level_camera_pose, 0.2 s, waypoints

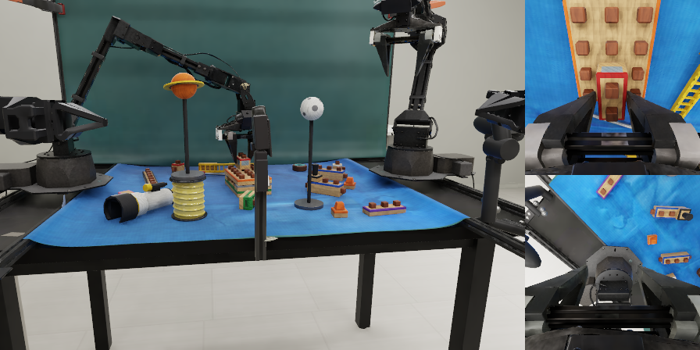R 326 -49 884, 0 100 0, -85 0 53, 56. L -60 195 1068, -1 100 -1, -95 -1 -32, 31. Camera 274, 0 22 98, 100 0 0
R581488471500600500415500553056 L485549517499600499405499468031

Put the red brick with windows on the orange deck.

R581488471499600500415500553056 L485552517499600499405499468020
